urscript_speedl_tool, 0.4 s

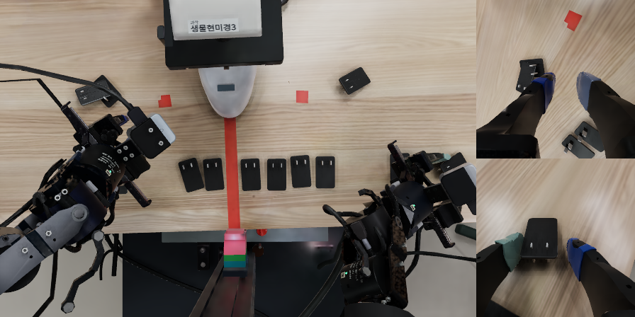R 299 700 17, 74 54 40, 47 0 -88, 40. L -178 641 79, 9 84 54, 51 43 -75, 21. Camera 714, -3 100 5, 100 3 0

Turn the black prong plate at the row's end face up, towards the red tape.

speedl(in_tool([0.017, 0.002, -0.011, 0.01, 0.00, 0.01]), a=5) # right
rq_move(194) # right
speedl(in_tool([0.065, 0.131, -0.041, -0.57, -0.48, 0.42]), a=5) # left
rq_move(202) # left
